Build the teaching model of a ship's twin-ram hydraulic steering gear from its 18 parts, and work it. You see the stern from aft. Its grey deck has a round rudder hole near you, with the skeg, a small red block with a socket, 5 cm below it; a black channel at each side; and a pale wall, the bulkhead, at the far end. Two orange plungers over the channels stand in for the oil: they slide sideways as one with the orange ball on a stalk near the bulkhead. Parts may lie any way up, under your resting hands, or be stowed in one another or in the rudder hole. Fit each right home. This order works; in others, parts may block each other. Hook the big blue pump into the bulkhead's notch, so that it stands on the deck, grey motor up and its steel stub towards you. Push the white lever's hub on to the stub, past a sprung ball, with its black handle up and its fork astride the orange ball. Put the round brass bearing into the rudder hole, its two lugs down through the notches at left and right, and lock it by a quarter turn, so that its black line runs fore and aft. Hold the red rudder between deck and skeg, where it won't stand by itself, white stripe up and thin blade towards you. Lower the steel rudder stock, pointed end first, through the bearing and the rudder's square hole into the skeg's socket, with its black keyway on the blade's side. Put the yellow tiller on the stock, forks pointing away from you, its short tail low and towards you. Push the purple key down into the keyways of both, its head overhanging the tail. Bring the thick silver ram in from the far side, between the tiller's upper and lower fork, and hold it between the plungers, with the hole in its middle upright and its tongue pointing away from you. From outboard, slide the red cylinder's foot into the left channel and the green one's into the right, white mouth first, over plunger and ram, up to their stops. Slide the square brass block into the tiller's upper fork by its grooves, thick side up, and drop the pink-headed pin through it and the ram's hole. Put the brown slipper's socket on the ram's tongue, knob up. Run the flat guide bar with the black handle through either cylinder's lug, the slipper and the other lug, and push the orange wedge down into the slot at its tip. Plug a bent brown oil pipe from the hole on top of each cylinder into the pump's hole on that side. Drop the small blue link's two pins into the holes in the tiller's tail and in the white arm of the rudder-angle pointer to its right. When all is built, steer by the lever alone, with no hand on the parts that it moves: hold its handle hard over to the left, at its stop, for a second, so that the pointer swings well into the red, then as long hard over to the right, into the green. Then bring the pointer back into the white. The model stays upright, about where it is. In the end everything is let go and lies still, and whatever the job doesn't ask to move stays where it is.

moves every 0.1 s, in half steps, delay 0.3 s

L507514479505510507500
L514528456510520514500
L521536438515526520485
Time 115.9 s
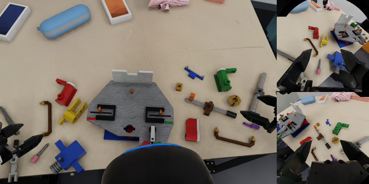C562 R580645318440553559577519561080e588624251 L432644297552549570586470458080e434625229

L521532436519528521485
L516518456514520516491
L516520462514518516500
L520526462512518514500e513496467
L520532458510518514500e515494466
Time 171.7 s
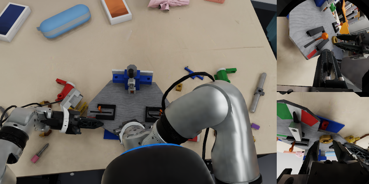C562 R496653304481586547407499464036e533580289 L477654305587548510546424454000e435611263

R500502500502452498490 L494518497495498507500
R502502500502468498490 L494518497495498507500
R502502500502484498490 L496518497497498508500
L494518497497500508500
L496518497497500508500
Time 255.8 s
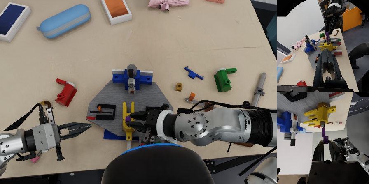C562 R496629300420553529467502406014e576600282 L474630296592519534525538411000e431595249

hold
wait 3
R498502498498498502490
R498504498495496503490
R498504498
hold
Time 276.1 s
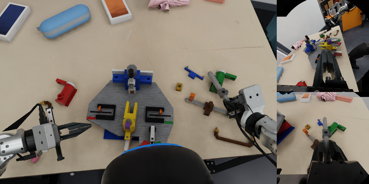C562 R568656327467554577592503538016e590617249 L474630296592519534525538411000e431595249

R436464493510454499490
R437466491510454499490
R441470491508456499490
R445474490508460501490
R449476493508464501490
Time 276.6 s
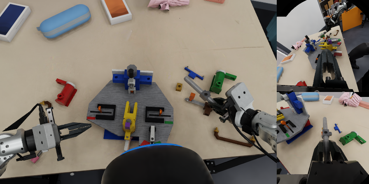C562 R553651323440552560572503569016e590615253 L474630296592519534525538411000e431595249

R451480493508466501490
R448480495508466501490
R448482495506466501490
R444484496506466501490
R442484498506466501490
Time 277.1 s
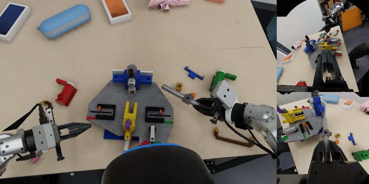C562 R540649320424551541549503587016e588616259 L474630296592519534525538411000e431595249

R433488504506466501490
R426490512506468499490
R424494519506472499490
R428498524506478499490
R457496520506488501490
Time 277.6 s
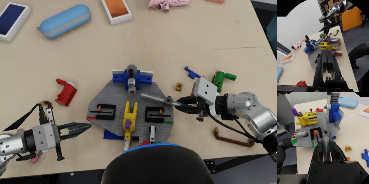C562 R527647319416550522526503596016e584620267 L474630296592519534525538411000e431595249

R461496517506492501490
R461492517506494501490
R451486517508492503490
R471486516508496501490
R478486513510496503490
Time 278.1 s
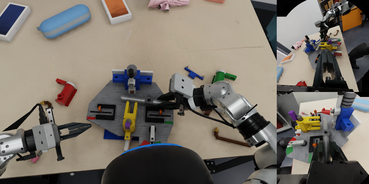C562 R513649321414551508512503599016e576624278 L474630296592519534525538411000e431595249

R476484513510496503490
R472480512509496505490
R474480512509496505490
R478480513509498505490
R478480513509498505490
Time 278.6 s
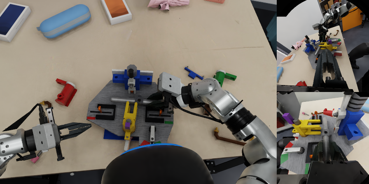C562 R508651321415552505508504600016e571625281 L474630296592519534525538411000e431595249

R478480511510498503490
R480480513510498503490
R486478512509498505490
R490476513509500505490
R492474511509500505490
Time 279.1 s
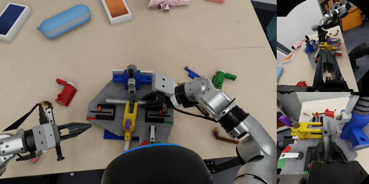C562 R504652321415553503506504600016e569625283 L474630296592519534525538411000e431595249

R492474511509500505490
R492474511511498508490
R492474511511498508490
R495478509509500505490
R497484508506502503490
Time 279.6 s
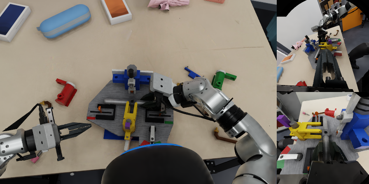C562 R504651321415553503506504600016e568625283 L474630296592519534525538411000e431595249

R497490504
R500496502
hold
hold
hold
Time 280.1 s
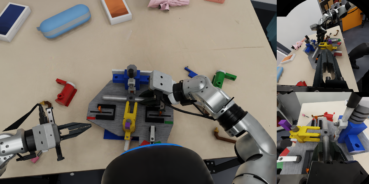C562 R503649322414551505506500600016e568625283 L474630296592519534525538411000e431595249

R498498498
R499496494500498502490
R499496494
R499498496
R499502492
R500502488
R499502482
R501504482
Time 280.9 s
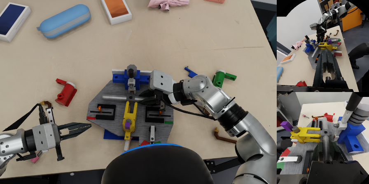C562 R503648322413550505506499600016e569625283 L474630296592519534525538411000e431595249

R500506486
R501506492
R501506496
R500506498
R500506498
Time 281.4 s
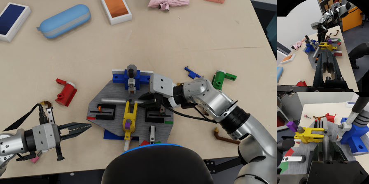C562 R503648320413550505505499600016e570625282 L474630296592519534525538411000e431595249

R500504498
hold
hold
hold
hold
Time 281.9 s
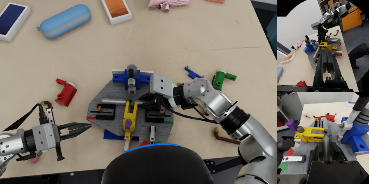C562 R503648319413550505505499600016e570625282 L474630296592519534525538411000e431595249

R499500494
R499500490
R500500488
R502500488
R500500486
R500500486
R499498492
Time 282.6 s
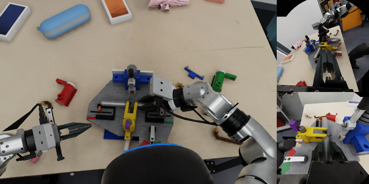C562 R502649317413550504505500600016e571626281 L474630296592519534525538411000e431595249

R501498494
hold
hold
hold
hold
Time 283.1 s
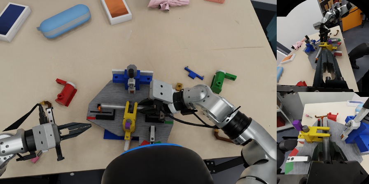C562 R502649316413550505506500600016e572626280 L474630296592519534525538411000e431595249

R501500496
R499500494
R499500490
R499500490
R499500492
hold
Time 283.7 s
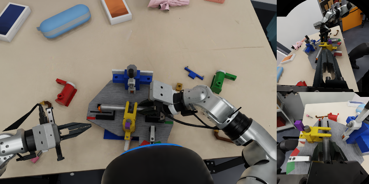C562 R502648315413550505505500600016e572626280 L474630296592519534525538411000e431595249

hold
hold
L493506509492490503500
L486512516483480508500
L474520527474470510500
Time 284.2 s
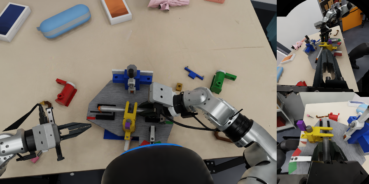C562 R502648314413550505505500600016e573626279 L474630296592519534525538411000e431595249

L469528530470468512500
L463532533468466512514
L460530537468464512508
L456532538468464512523
L454532540468464512517
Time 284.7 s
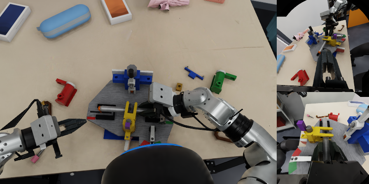C562 R502648314413550505505500600016e573626279 L468633301582532547540526412003e430593246

L451534543470464512524
L451532545470464512515
L449534547472464512515
L448532549472462514509
L448534549472462514505
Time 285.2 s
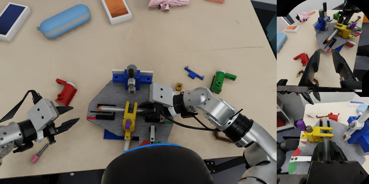C562 R502648314413550505505500600016e573626279 L459641309565551556560511421038e431592247

L448534549472462512500e508506540
L448536549472462512500e512510546
L454532554474464512500
L470514540485476508500
L469518532487476508500
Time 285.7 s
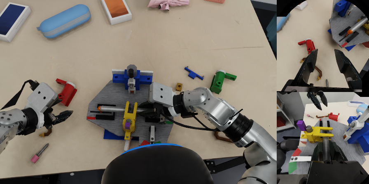C562 R502648314413550505505500600016e573626279 L449651318544570556578501438046e433592255

L472520528487476508500
L475522533485476508500
L478510523491482505500
L481506519493484505500
L485508518493486505500
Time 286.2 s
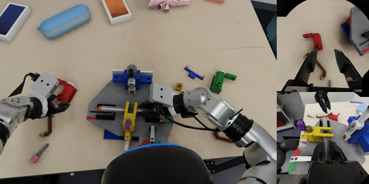C562 R502648314413550505505500600016e573626279 L444657325530581551587499451046e436594264

L489510519493488505500
L486506516495488503500
L488504516495490503500
L490504517495490503500e508518513
L490504517495490503500e508520513
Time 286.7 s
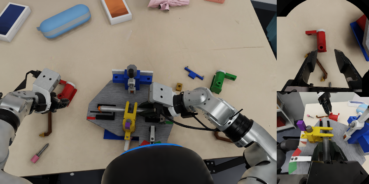C562 R502648314413550505505500600016e573626279 L442660328523584548591498459046e439596269

L488498514497492506500
L492490515
L493492507
L493492507
L495492505
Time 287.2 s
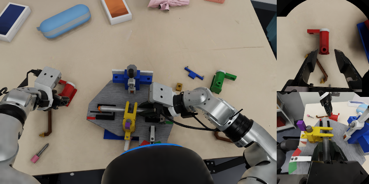C562 R502648314413550505505500600016e573626279 L441662330519587545594498465046e441599271

L495492505
L495492505
L495494503
L497494504
hold
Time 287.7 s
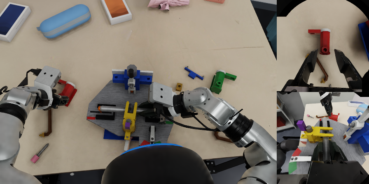C562 R502648314413550505505500600016e573626279 L440662330518587545594499466046e441599272

hold
hold
hold
L503512507
L504522513
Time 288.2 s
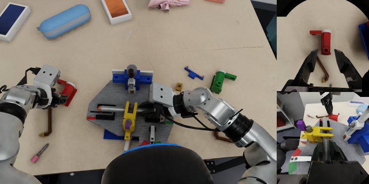C562 R502648314413550505505500600016e573626279 L440661331517587546594500466046e442600272

L506528517502500498500
L500516512
L499512510
L501514508
L503518507
L501516506
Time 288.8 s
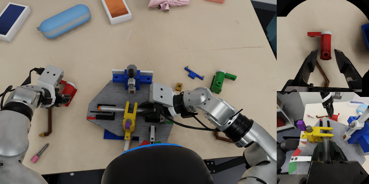C562 R502648314413550505505500600016e573626279 L441665333518587547594500465046e444603274

L501516506
L503518507
L499512504
L500506502500498500460
L498504500500498500460
